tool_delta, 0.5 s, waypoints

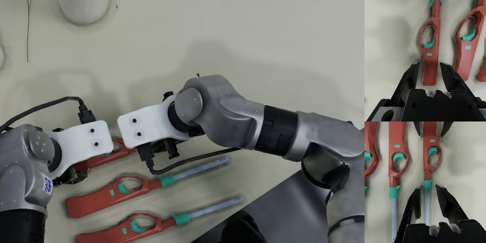R -51 809 156, -51 85 -15, -33 -3 94, 26. L -161 811 123, 23 97 9, 32 1 -95, 43. Camera 827, 0 97 22, 100 0 0

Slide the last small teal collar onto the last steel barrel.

R506505443500501499501 L491518446507501498501
